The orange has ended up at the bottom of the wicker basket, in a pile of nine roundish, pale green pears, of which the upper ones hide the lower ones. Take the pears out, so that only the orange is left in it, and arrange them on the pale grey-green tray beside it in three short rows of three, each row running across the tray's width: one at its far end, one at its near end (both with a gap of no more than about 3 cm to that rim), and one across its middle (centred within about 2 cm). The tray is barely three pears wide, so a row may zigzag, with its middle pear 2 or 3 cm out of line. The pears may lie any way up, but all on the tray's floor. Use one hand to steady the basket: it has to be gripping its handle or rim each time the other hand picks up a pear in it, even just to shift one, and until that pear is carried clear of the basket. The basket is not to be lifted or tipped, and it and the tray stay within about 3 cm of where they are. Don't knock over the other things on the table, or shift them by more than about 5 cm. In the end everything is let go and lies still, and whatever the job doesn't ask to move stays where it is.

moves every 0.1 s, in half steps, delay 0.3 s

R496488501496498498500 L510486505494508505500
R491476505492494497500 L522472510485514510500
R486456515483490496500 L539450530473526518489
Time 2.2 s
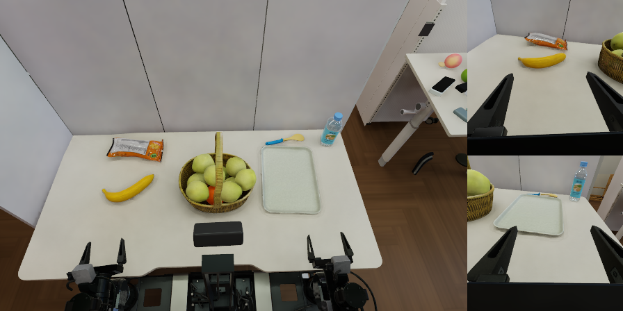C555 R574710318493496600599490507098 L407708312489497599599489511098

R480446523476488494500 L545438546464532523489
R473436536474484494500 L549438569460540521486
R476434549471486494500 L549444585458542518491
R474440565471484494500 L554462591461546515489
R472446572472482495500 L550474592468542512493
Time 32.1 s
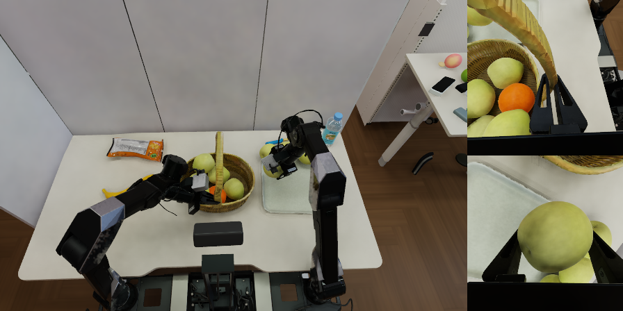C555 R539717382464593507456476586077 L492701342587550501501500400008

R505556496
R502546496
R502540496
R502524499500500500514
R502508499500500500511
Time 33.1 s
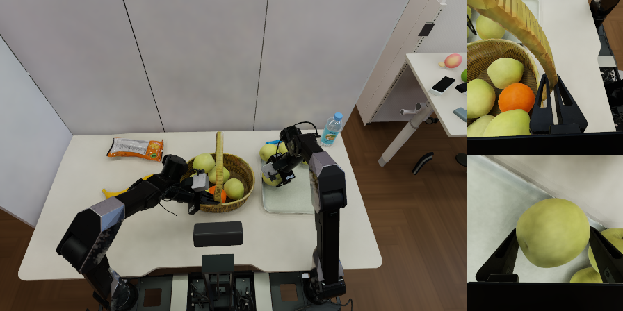C555 R541730382464593506456477587086 L492701342587550501501500400008

R471444485490540503500
R452460478484546503500
R441468474483548502500
R429476469483546502506
R421478463480546501505
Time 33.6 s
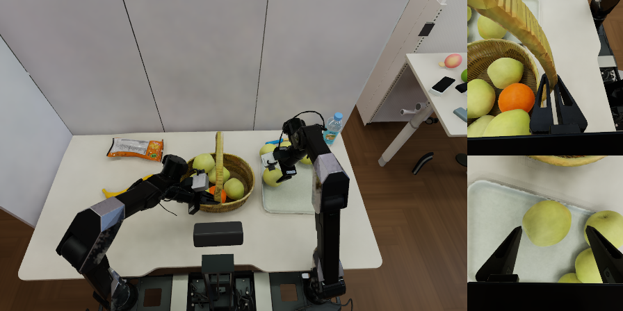C555 R539716380464593508480484597086 L492701342587550501501500400008

R406484455477542501506
R396490450477540501500
R414502458482528500500
R434502467486518499500
R467500483493510498500
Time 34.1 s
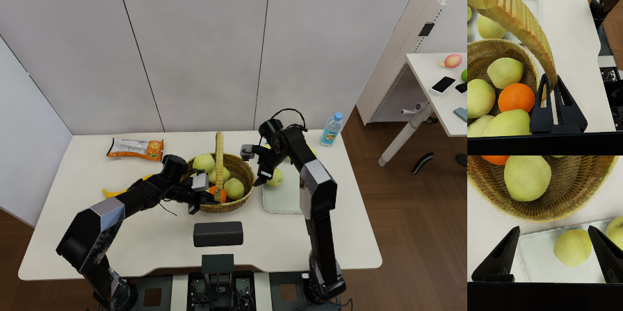C555 R521710371465593507525503597093 L492701342587550501501500400008

R487502498
hold
hold
hold
hold
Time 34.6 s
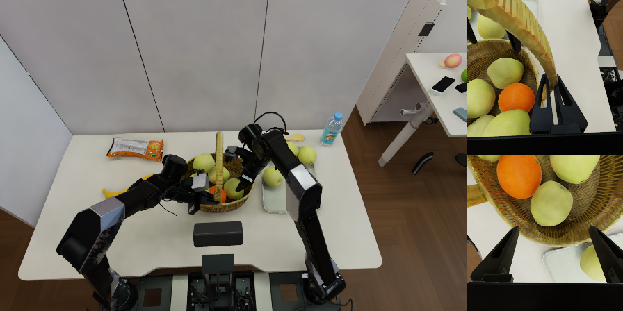C555 R510710366465594503536510593093 L492701342587550501501500400008

hold
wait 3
R492520499500494506500
R486540499498488510500
R483558496495486510500
R482560497497488508500
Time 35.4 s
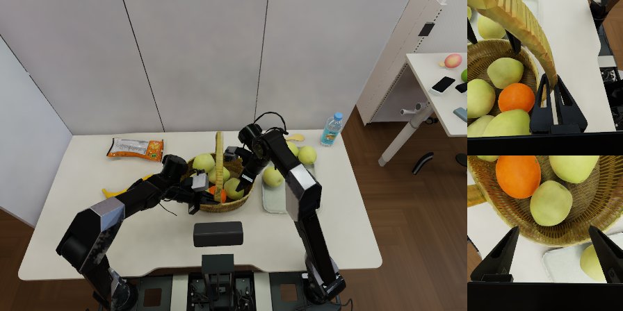C555 R510711367465594503536510593093 L492701342587550501501500400008

R480558496497494505500
R481552493
R481542493
R481536493
R489522496500498500460
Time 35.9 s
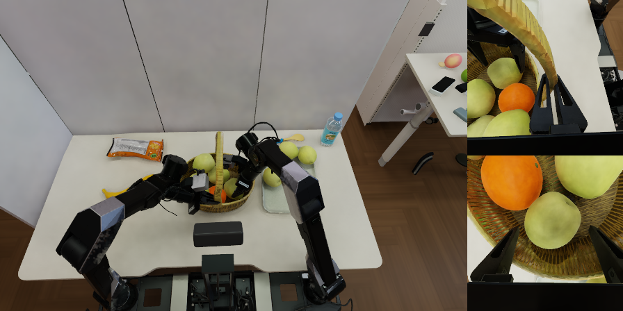C555 R505725367459591498528514595094 L492701342587550501501500400008

R496508498500498500460
R499502498500498500471
R499500498500498500480
R499500498500500500480
R497500500501500502481
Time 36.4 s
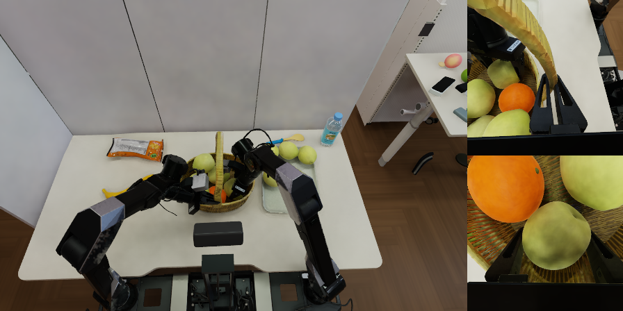C555 R502730366459591498528515595073 L492701342587550501501500400008

R500484500500500503490
R503468503498502504490
R512440511497506508490
R517420517498506510490
R538414528503510510490
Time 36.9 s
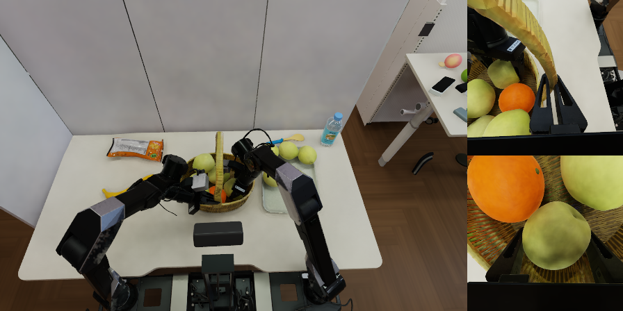C555 R502729366459591497527515595072 L492701342587550501501500400008

R548420535509510511490
R579430546518512508490
R599434554526514506490
R619444553528516505490
R625454553528514505490
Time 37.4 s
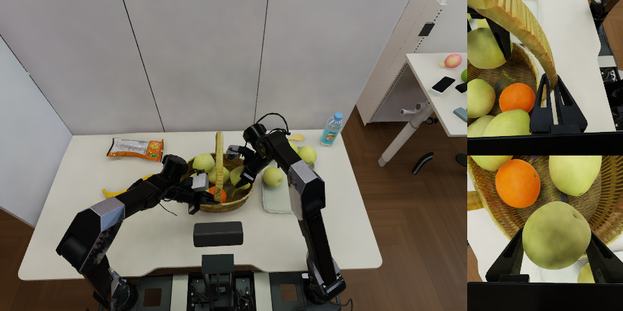C555 R510713370453588500531516594072 L492701342587550501501500400008

R626484545516512500490
R622506538506508498490
R613538524493504495490
R608562518484502493490
R580562510481500493490
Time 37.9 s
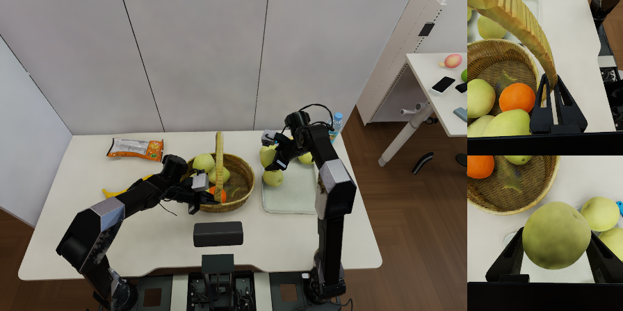C555 R537703382452585521538498593072 L492701342587550501501500400008

R556552507482498494490
R530524504490498498490
R511506504
R504496502
R503496500
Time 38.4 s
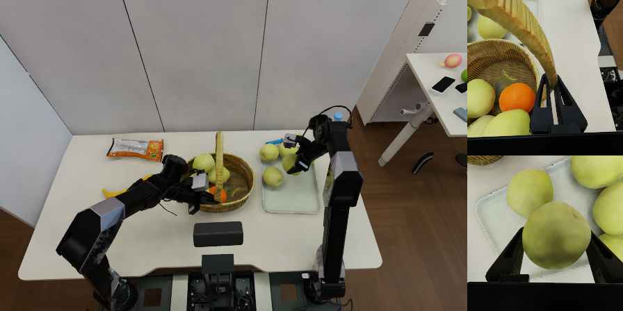C555 R556716385456589510536507593072 L492701342587550501501500400008

R503498500
R503498500
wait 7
R502522499503500500490
R504542499504500502490
R505556493
R505558493500502500490
R500550494
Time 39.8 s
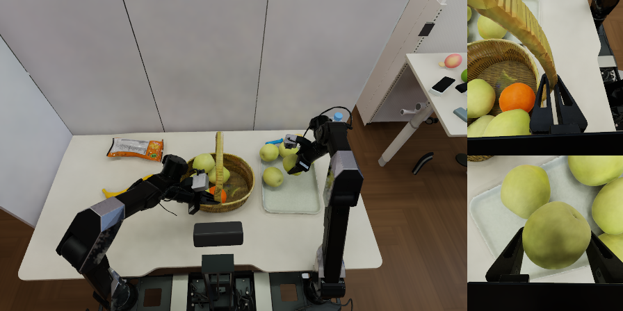C555 R557718386456589511536506593072 L492701342587550501501500400008

R500542494
R500524497498500501514
R500510497498500501511
R504484499500500500508
R507466499
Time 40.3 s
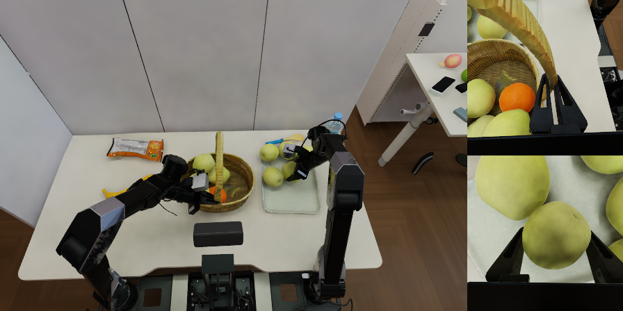C555 R558729385456589512537505593073 L492701342587550501501500400008

R504438499503498503500
R499424498505496503500
R467432499513488510500
R439448500520480514500
R397460496528466518500
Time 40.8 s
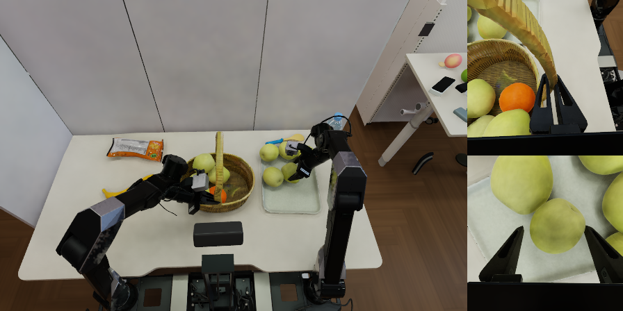C555 R559722384455589512536506593081 L492701342587550501501500400008

R364466493534458521500
R347482484535452520505
R346496480534450515505
R347514476533450508500
R352526475532450504500
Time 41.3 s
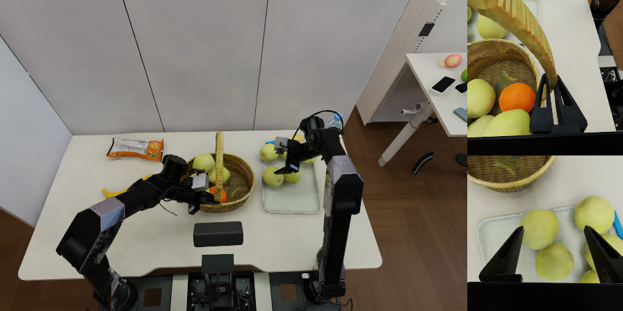C555 R538710385439577519513487598082 L492701342587550501501500400008

R383530477523460502500
R413530482513472500500
R455522491506486498500
R482510497
R494502500
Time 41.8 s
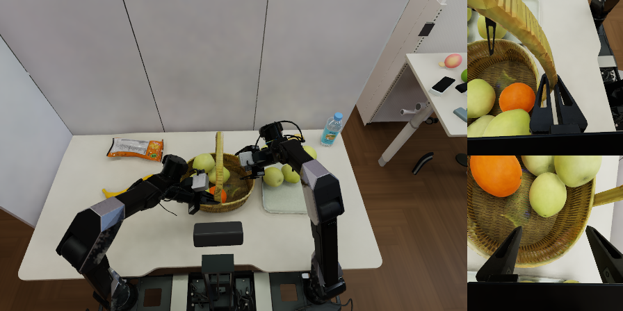C555 R506711380428568513478460589086 L492701342587550501501500400008

R496502501
R497504500
R497504500
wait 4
R483518502498498501500
R467532502
R453548501494498500500
R450554501494498500500
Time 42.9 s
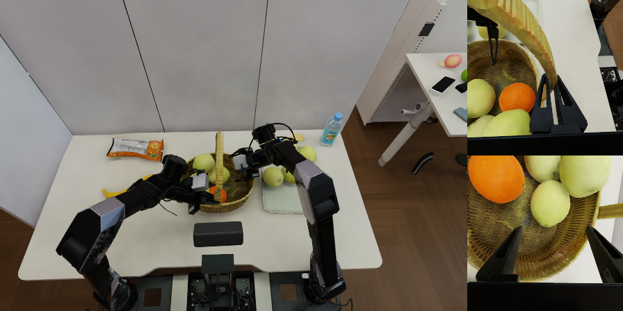C555 R502713380428569512474458587086 L492701342587550501501500400008

R453550504
R457546502
R463540500
R467536499
R482522500497498500466
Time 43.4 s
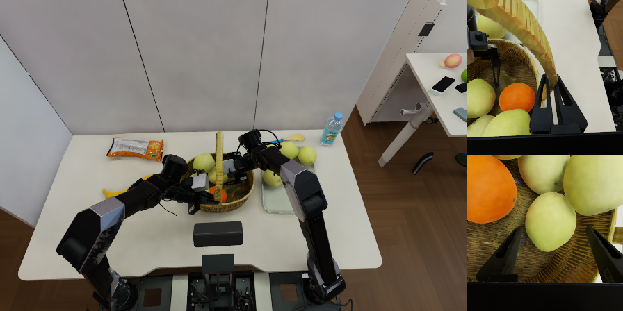C555 R491723381427568510473459587086 L492701342587550501501500400008

R494510500497500500466
R500500500498500501478
R500498500500500500482
R503498500500500500482
R502498499497500500483
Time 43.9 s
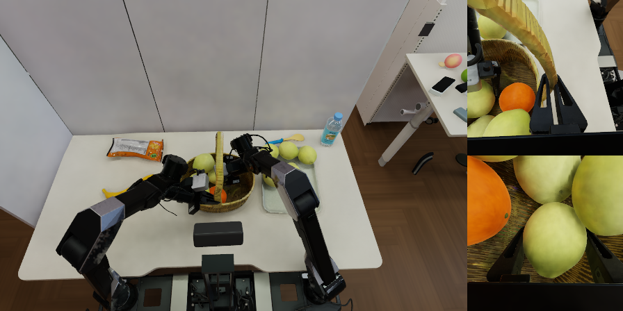C555 R486729381428568509473460587071 L492701342587550501501500400008

R515484495500500494490
R526472493506500489490
R548450488513498481490
R562428483516498476490
R573418487516502478490
R575420489515502484490
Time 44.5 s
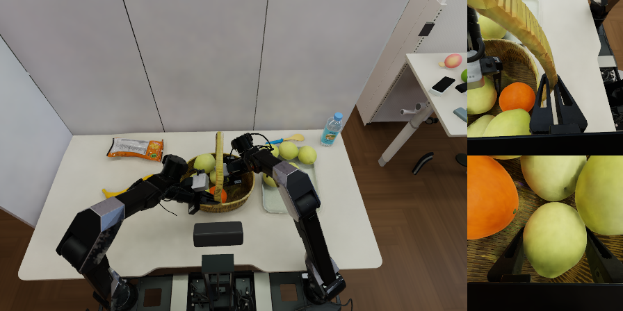C555 R489728379432573509469461587070 L492701342587550501501500400008

R590432491509510492490
R601438495503516500490
R628448498495526515490
R642456502489534528490
R657470508488538529490
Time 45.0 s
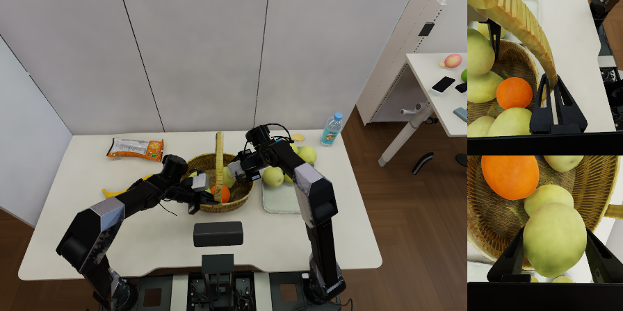C555 R507712376443581518466457584070 L492701342587550501501500400008

R657478508487536527490
R657500510487524519490
R656518513486516512490
R646540519487504500490
R639556523488496492490
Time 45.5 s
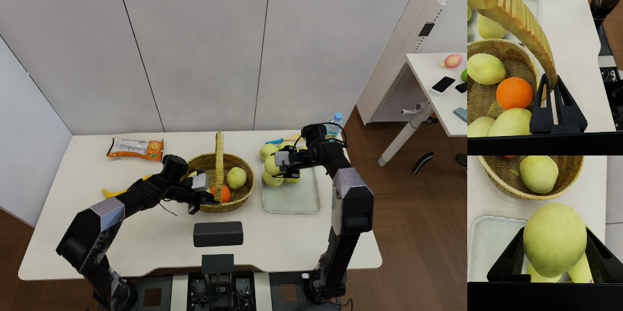C555 R541704377433569526495461592070 L492701342587550501501500400008

R605552521489492491490
R578544517492494491490
R539522509496496495490
R514506504
hold
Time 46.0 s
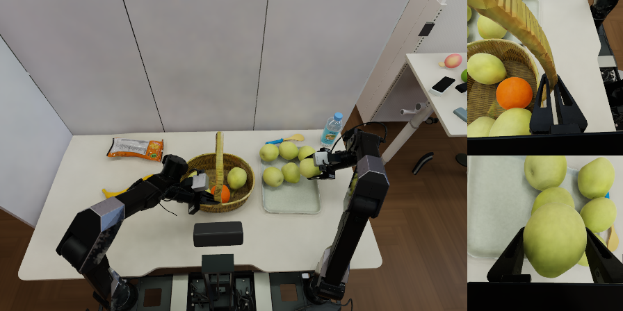C555 R572714380434573518492469595070 L492701342587550501501500400008

hold
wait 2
R506520498
R511542498
R510556497
R505556496
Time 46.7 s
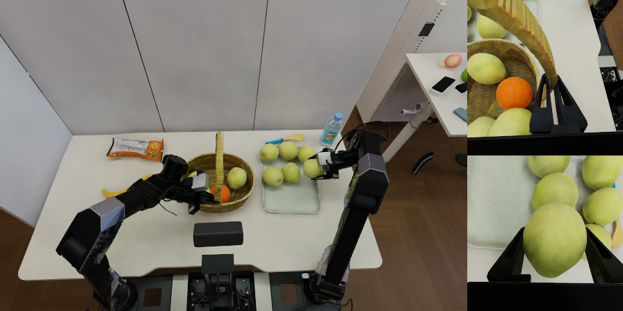C555 R574716381435574516490470595070 L492701342587550501501500400008

R499550496
R496544498
R496526498500500500514
R497510497498500501511
R509490495498500501508
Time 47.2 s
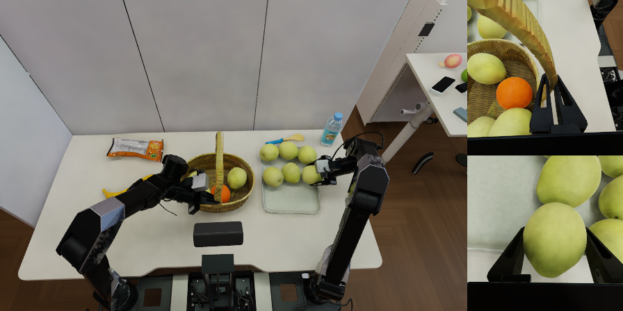C555 R576727381435574517490470595070 L492701342587550501501500400008

R520474493
R519458489
R513450484503498500500
R475454474506492500500
R446458468508492501505
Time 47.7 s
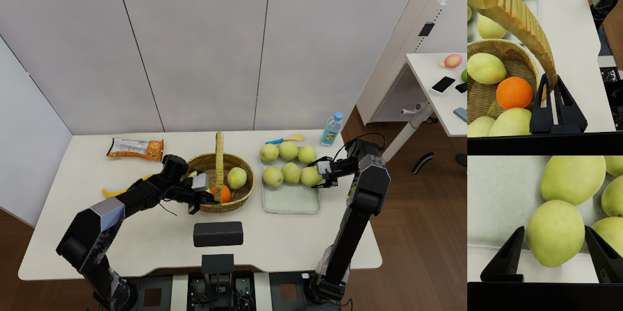C555 R577726380434574516490470595079 L492701342587550501501500400008

R399462460509490498509
R371466458508488493507
R353470471505492485506
R352476485503502476500
R348482499501504470505
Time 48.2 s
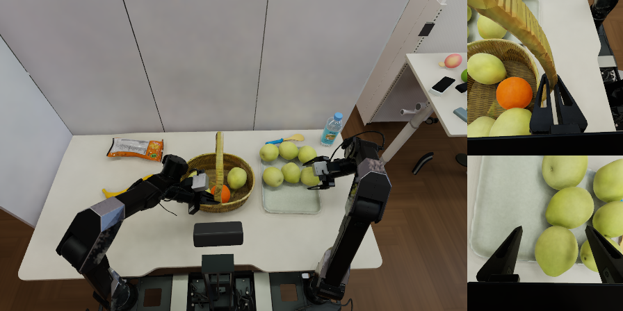C555 R566717374434573516486467593086 L492701342587550501501500400008

R348482504500506469500
R349482511500508469505
R352488512498508470500
R380492508497504479500
R409496507498502483500
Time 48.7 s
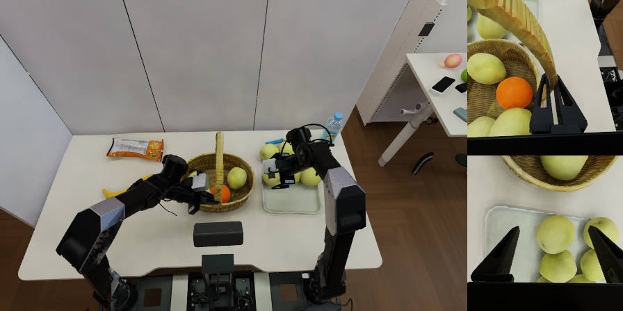C555 R533711373455587520487471595093 L492701342587550501501500400008

R454498505499502490500
R478500505
R496502498
hold
hold
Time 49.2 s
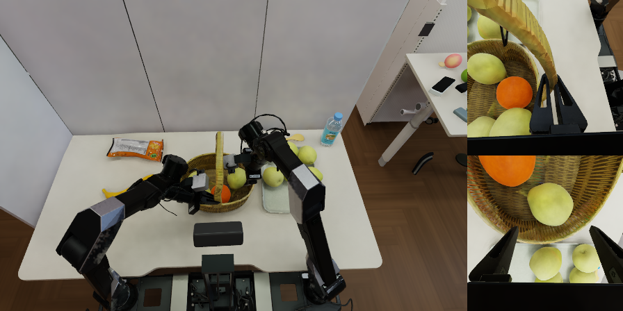C555 R512710375470593520487475596096 L492701342587550501501500400008

hold
hold
hold
R494520505498500504500
R487540509497498505500
